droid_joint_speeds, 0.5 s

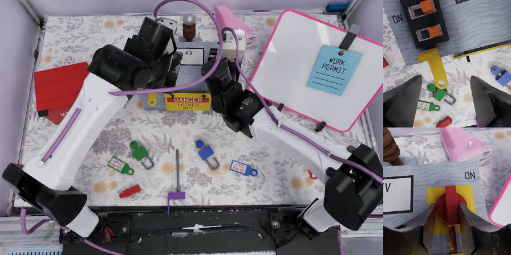R joints 41 100 73 0 44 19, 433 -72 212, 94 -10 -32, -11 -99 0, 29. L joints -33 103 109 -64 -9 -12, 363 103 247, 53 -14 -84, -30 -95 -3, 58. Camera 22 27 893, 31 -1 -95, -3 -100 0

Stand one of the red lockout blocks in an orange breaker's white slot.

[-0.05, -0.14, 0.05, -0.13, 0.04, 0.03, 0.66, -0.15, -0.15, -0.38, -0.06, 0.06, 0.19, 0.34]
